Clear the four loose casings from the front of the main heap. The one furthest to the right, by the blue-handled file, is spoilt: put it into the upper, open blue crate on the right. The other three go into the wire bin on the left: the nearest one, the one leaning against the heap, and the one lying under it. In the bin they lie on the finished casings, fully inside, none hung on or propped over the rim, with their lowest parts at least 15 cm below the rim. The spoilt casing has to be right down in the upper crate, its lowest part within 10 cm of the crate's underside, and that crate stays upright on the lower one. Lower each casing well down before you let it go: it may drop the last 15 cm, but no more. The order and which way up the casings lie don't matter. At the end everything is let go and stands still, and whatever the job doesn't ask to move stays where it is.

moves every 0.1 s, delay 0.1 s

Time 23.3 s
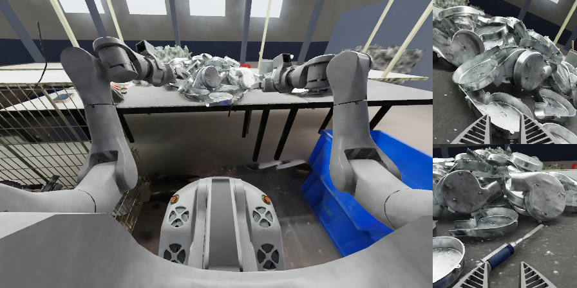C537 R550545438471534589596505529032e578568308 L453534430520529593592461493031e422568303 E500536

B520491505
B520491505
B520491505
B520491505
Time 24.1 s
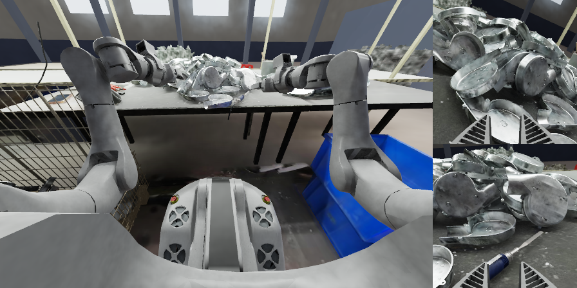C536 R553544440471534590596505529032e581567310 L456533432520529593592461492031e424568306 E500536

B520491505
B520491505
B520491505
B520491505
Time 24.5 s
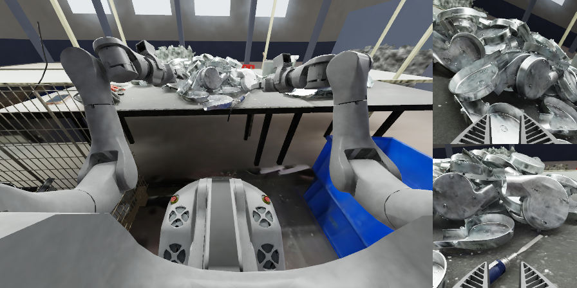C536 R552548435472534590596505528032e578571305 L455537428521529593592461491031e422571302 E500536

B520491505
B520491505
B520492505
B520492505
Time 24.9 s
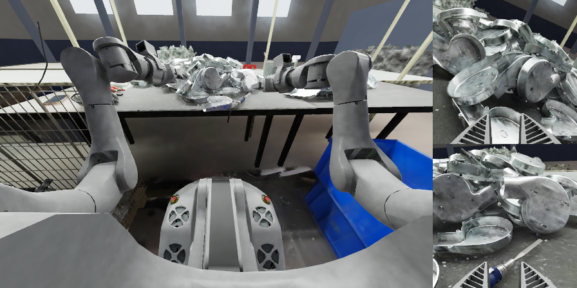C537 R552546439471534589595505529032e581569309 L455535430520529594592461493031e424570303 E500536

B520492505
B520491505
B520491505
B520491505
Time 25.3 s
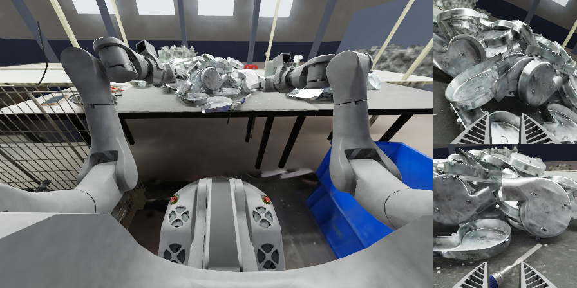C536 R551546440470534589595505530032e580568310 L454534431519529594592461493031e423569304 E500536

B520491505
B520491505
B520491505
B520491506
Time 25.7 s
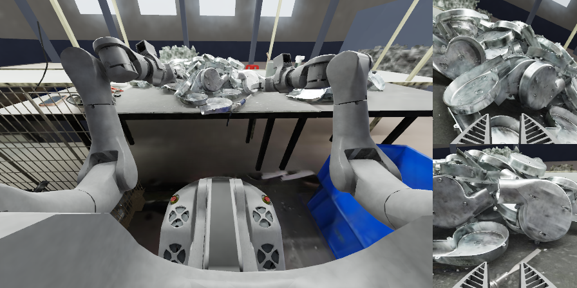C537 R551545440470534589595505530032e580568310 L454534431519529594592461494031e424569304 E500536

B520492505
B520492505
B520492505
B520491505
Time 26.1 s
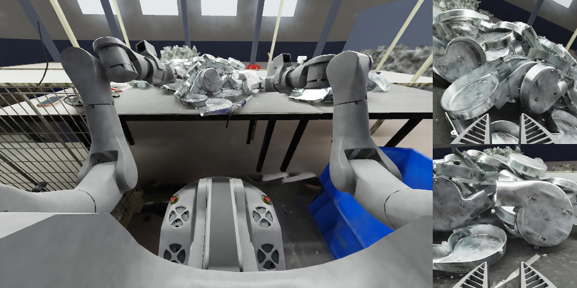C536 R553542440469534589595505531032e584565311 L456531430518529594592461495031e427566303 E500536

B520491505
B520491505
B520491505
B520491505
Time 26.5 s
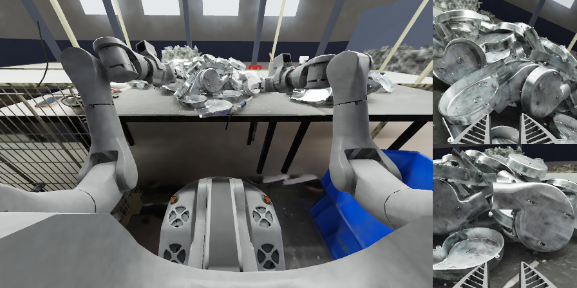C537 R549544438470534589595505530032e579566309 L452532429519529594592461494031e422567302 E500536

B520491505
B520491505
B520491505
B515493504
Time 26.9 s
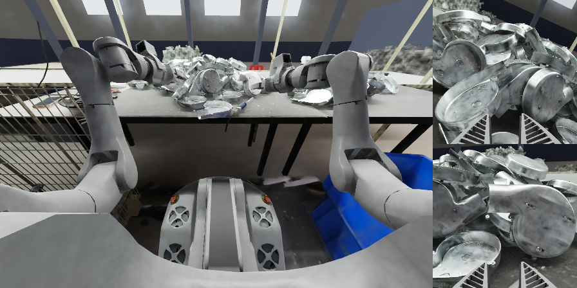C536 R552547438471534590596505529032e580570308 L455536430520529593592461493031e424571303 E500536

B511495503
B507497501
hold
hold
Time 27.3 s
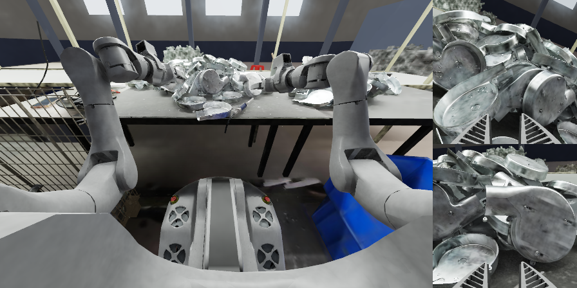C536 R547544438470534589595505530032e576566308 L450533429519529594592461493031e419567302 E500536

hold
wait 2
R497503506498501500500 L498500506498503499500
R493507513496501500500 L495500511496505497500
R488510522494502500500 L489497519493508495500e467462509
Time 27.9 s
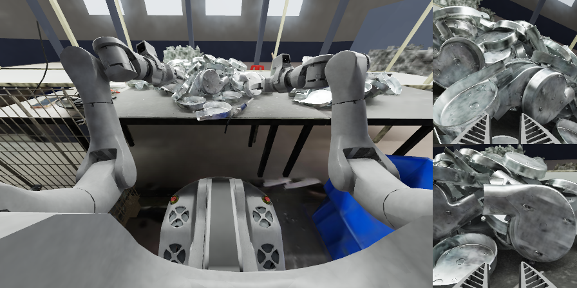C536 R545546440471536588595506529032e574564310 L449534431523532592591459492031e416562303 E500536

R488511528493504500500 L488496524492512494500e458446509
R485510527493504501500e487476518 L478495528491510495500
R485508525494504501500e491475516 L481496528491509496500
R492507527495504500500 L487496528493508495500
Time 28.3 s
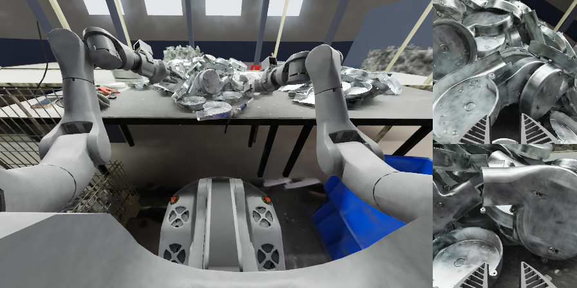C536 R540552450475545586597510523032e567556316 L447536441542541581584449482031e405542307 E500536

R489507526494503501500 L488496528495507495500
R488508527494504501500 L498501528497504497500e497439507
R486507527495504501500 L504503529499501498500e508454509
R489507521497502500500e491475509 L505501525
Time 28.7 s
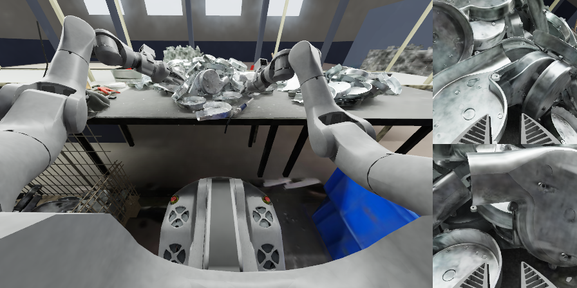C536 R535558461479552583598512516032e562547321 L448541452549545575581445480031e403521311 E500536

R492506516498501500500e498482506 L510502519
R500506513 L513504514
R501506511 L512505512
R499508510 L511505511
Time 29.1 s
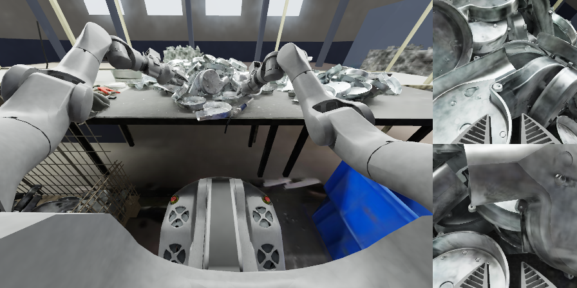C536 R533562466480554582598513515032e560542323 L451543459549544575580444480031e407514314 E500536

R498509509 L510504511
R499504506 L506501506
R500500502 L503497502
R500498501 L502497501
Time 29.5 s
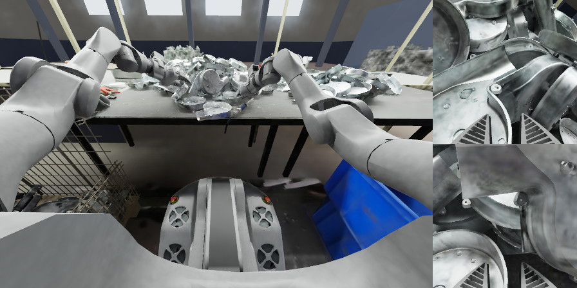C536 R532565468480554582598513515032e559541323 L453545461549544575580444480031e410512316 E500536

R500498500 L502497500
R500498500 L501498500
R500498500
hold
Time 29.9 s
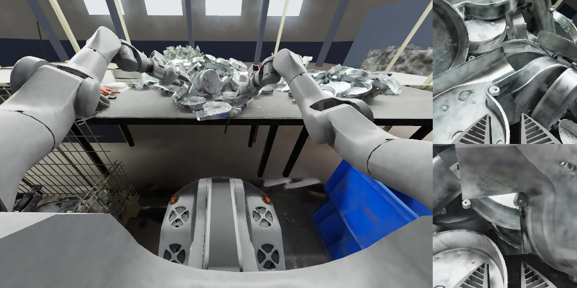C536 R532565468480554582598513515032e559541323 L454544461549543575580444479031e410512316 E500536

hold
hold
hold
hold
R500500500500500500469 L501500500500500500468
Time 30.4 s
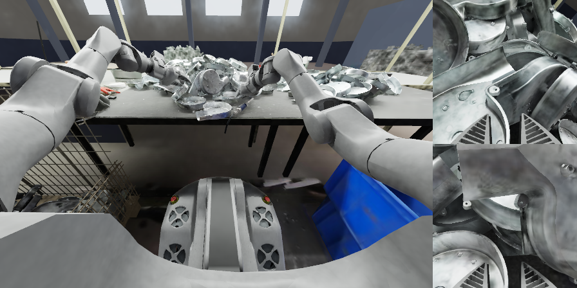C536 R532564468480554582598513515032e559541323 L454545462549544575580444480031e410512316 E500536

R500500500500500500469 L501500500500500500468
R500500500500500500486 L501499500500500500487
R500500500500500500486 L501500499500500500488
R500500500500500500486 L501500499500500500488
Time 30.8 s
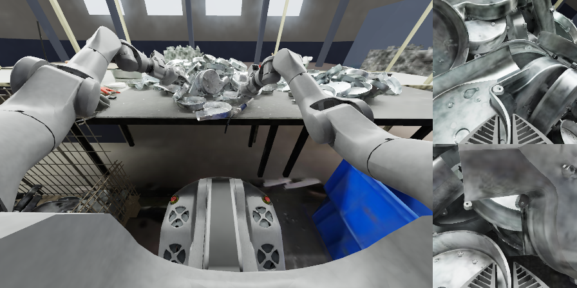C536 R532564468480554582598513515015e559541323 L454545462549544575581445480012e410512316 E500536

L501500499500501499489
hold
hold
R500491498 L500489500
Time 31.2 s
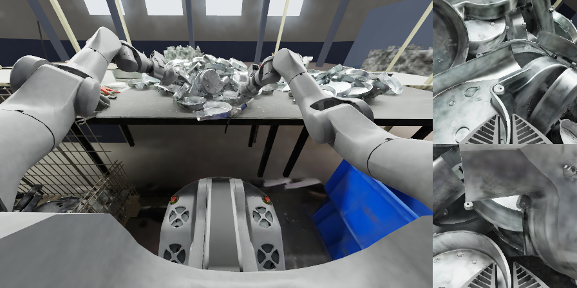C536 R532564468480554582598513515015e559540323 L454545462550543575580444479011e411510316 E500536

R501481495 L500478500
R502469490 L493465500
R502464486 L485459499
R507469470 L467454493505495497490e475509487
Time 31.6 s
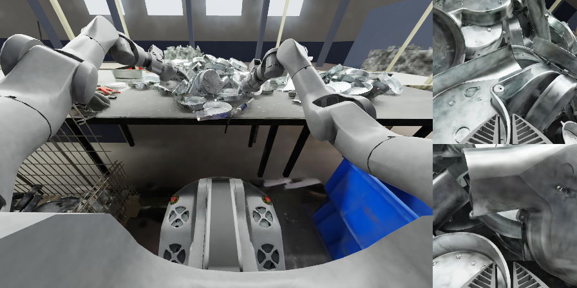C536 R533555465480554582598513515015e560541323 L451537460550545574580444480011e410507315 E500536

R510475456 L453451488509491494490
R525485456504500507490e526540484 L435468479510488494490e447571470
R538487461508500513490e541548477 L429481476509487494490e457561466
R563493470509503513490 L433483470508487494490
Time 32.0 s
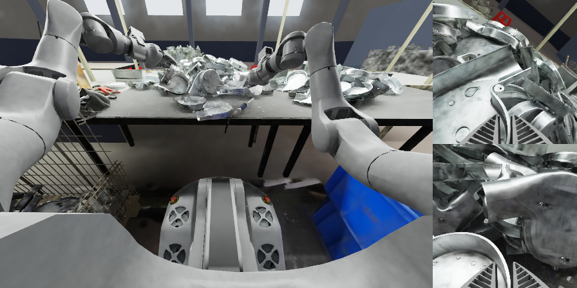C536 R542543448474546585596522517014e568550319 L433516454544528585576438481011e399521306 E500536

R564497474509503513490 L441489464507488495490
R560504471506503509490 L456505454503491498490
R558510466503503505490e545526462 L464516447500492500490
R554512463501503503490e547521460 L473527442497494503490e477532448
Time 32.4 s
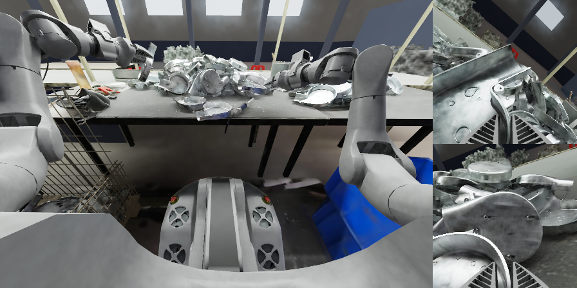C536 R565542437471534589592535517014e585563307 L412512435532520593575435488011e389540290 E500536

R561512464501504502490 L480533441496496504490e475521441
R559512464501504501490 L476533441496495504490
R555513464501503501490 L479534441495496504490
R552514463500503501490e537508450 L482535441495497504490e487511438
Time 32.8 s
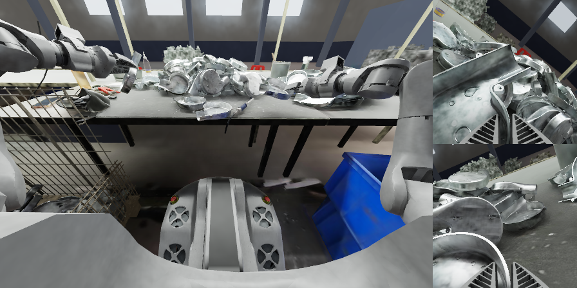C536 R589543423474530592592537514014e600568291 L404521410525524594579438495011e382550269 E500536

R554515463500503501490e536504446 L483535441495497504490e489508435
R556513463501503501490 L484537441494496504490
R555516464500504501490 L484537441494496504490
R552518464499504502490 L484537442494497503490e505511442
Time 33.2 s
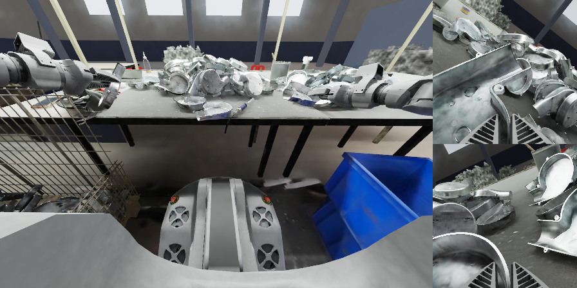C536 R612546409478527594591539510014e611570273 L396531385518530594582443503011e381556245 E500536

R552518464499504502490e519497452 L482537442494497502490e507507438
R553520463498504502490e518495451 L480541444493496502490
R554522463498505501490 L478543446493495501490
R553524464498506501490 L474542449494494500490e519507446
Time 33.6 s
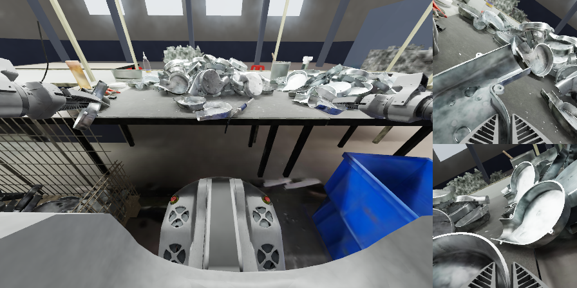C536 R634551395483527595591542505014e617569258 L387544362510538592584447512011e385560224 E500536

R552523464498507502490 L471542451494493500490e521503445
R552524464497507502490e505497467 L468548454492492500490
R551525465497508501490e505496467 L466547457493492500490
R552528464496509500490 L463546461493491500490
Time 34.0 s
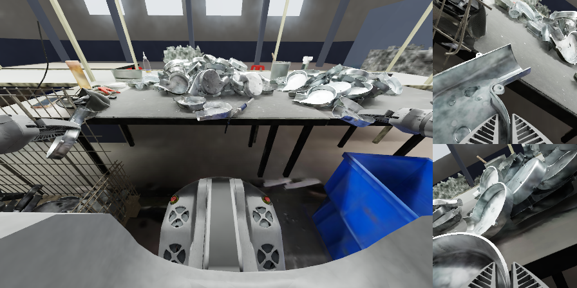C536 R655559381492529595590543495014e619569247 L374560343500546589583450525011e394563207 E500536

R551528464496509501490 L462546464494490499490e521501469
R551529464496509501490 L459548468494489498490e519498472
R550529464496510501490 L460550469493490497490
R549530464495511501490 L458549472493489497490
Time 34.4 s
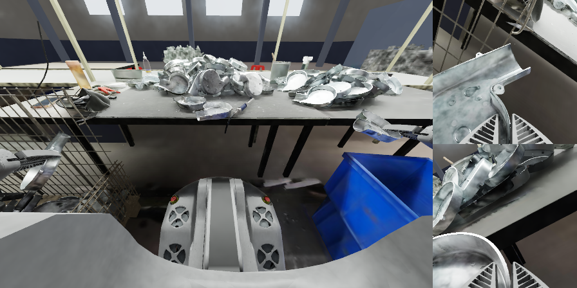C536 R676570368504534594588543480014e619569239 L358580329488554583578453541011e402565198 E500536

R549531465495511500490 L457548475494489498490e510504492
R550532465494512500490 L461548475494489498490e510500490
R549532465494512500490 L462550472493489498490
R550531464494512500490 L463550470493489498490
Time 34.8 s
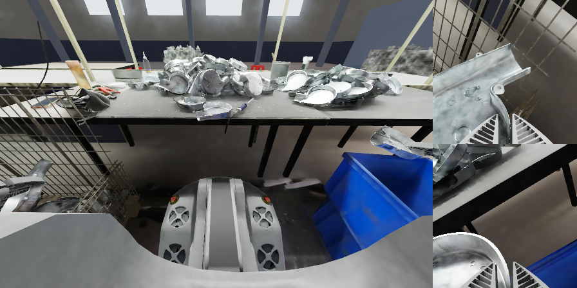C536 R695583355518542589583541464014e618569235 L341600317476563574570458558011e406566195 E500536

R550531464494512500490 L466549470494490498490e507497490
R550532464494513499490 L469549469494490499490e505489484
R549531465494512499490 L468550463493490500490
R545537466493512499490 L470551460492490500490
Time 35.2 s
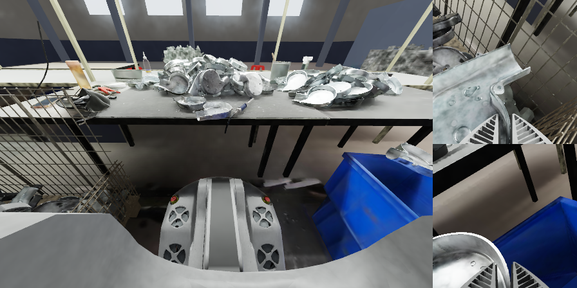C536 R715596341533549581576537447014e618569234 L328620304467570563561465571011e409565192 E500536

R541541468492512499490 L472551460492490499490e502490489
R534546472491511498490 L475550459493490500490e501488488
R530550475489510497490 L473550454492491501490
R521555479488509497490 L477550454492491501490
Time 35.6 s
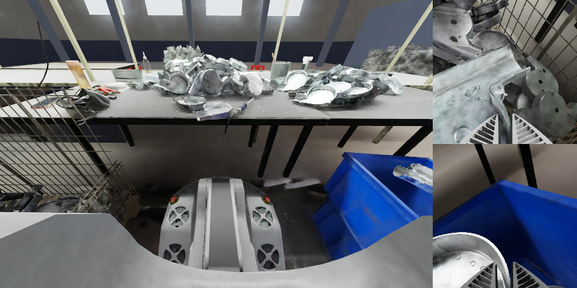C536 R729616329545559567568526431014e617570236 L318640287460577550551474582011e410563189 E500536

R516556481488509497490 L478549455492491501490
R509558485487508497490 L480549456492492501490
R506559487487508497490 L479549455492492502490
R505551491489506497490 L481544460493492502490
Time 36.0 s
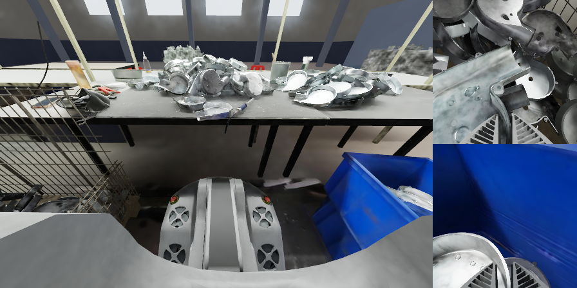C536 R732642322555568548560508421014e614574242 L310660268453581534542486590011e411564189 E500536

R505544492491506498490 L483539465494493501490
R505531494493505498490e493507523 L487529476497495501490
R504520497495503498490e494505520 L490520484498497501490
R501510501 L494510494
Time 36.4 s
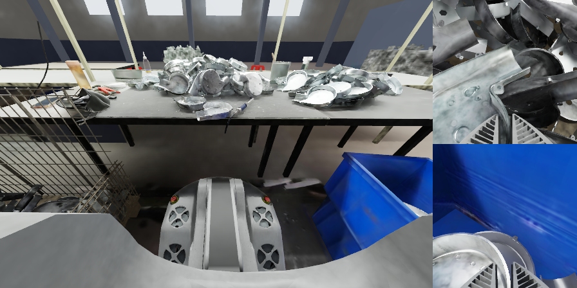C536 R734657319559572537556496417014e612577249 L306672256450583525535493593011e411566191 E500536

R501502501 L497504500
R502499500 L498501503
R502499500 L498501503
L498501502
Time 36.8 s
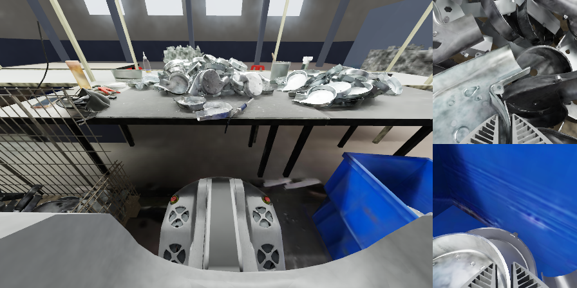C536 R734657319559572536555497417014e611578251 L305673255450583525534493594011e410566191 E500536

L498501502
L499500502
hold
hold
